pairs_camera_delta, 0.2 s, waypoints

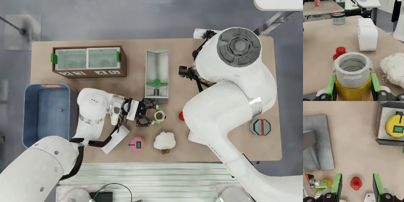R 158 -88 630, 4 -1 100, 99 10 -4, 44. L 36 68 788, 95 27 15, -26 96 -8, 47. Camera 845, -1 -8 -100

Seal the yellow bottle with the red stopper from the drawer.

R: position x=+62 y=-7 z=+26 rotation rx=+3.1 ry=+0.1 rz=+1.9 grip=+1 | L: position x=+0 y=+0 z=+0 rotation rx=+0.0 ry=+0.1 rz=+0.1 grip=-39
